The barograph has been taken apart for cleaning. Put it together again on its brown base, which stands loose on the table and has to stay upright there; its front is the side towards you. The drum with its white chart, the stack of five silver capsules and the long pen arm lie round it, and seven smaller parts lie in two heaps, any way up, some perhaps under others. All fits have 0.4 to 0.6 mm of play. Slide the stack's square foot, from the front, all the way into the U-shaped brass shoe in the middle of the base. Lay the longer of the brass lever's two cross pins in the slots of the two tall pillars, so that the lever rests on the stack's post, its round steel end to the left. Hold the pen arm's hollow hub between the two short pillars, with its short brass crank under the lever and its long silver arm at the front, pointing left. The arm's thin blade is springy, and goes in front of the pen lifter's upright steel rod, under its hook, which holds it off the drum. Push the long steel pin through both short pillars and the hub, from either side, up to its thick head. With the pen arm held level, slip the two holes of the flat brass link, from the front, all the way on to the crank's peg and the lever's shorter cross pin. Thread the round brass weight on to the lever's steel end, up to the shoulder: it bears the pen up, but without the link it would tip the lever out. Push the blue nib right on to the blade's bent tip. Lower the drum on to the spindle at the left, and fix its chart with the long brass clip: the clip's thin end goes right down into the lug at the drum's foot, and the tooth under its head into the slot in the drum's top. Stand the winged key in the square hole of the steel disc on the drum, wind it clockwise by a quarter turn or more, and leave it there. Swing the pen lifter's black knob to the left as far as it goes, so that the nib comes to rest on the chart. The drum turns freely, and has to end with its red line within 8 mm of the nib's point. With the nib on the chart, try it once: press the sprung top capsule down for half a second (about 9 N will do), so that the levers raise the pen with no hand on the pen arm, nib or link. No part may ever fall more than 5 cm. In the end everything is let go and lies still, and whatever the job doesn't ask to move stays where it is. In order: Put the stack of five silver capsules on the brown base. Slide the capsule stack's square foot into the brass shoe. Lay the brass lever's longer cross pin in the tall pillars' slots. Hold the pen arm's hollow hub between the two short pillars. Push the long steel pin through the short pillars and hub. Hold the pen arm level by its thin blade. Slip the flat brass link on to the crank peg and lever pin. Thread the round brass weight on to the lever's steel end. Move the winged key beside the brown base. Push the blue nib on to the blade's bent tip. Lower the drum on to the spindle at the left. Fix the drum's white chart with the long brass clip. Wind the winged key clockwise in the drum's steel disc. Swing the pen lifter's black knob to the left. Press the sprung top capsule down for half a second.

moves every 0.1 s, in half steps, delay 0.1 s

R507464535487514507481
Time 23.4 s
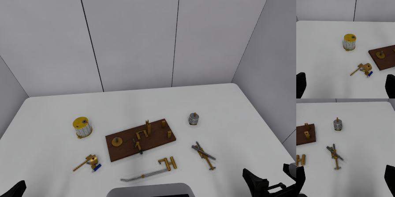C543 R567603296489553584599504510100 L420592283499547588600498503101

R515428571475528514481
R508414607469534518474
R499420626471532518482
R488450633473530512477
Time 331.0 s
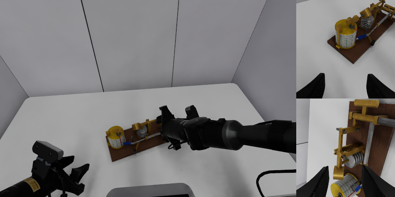C543 R508625346466569564531572438039 L446623310536559572589501455052

hold
hold
hold
hold
hold
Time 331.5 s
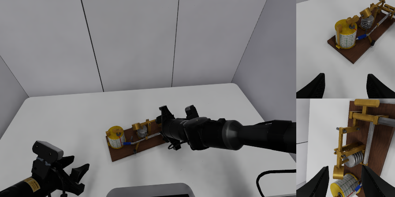C543 R508625346466569564532572439039 L446623310536559572589501455052

hold
hold
hold
hold
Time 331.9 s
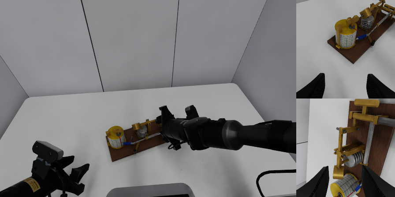C543 R508625346466569564532572438039 L446623310536559572589501455052

hold
hold
hold
hold
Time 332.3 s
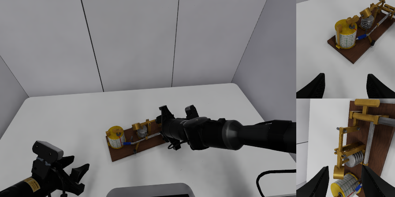C543 R508625346466569564531572438039 L446623310536559572589501455052

done
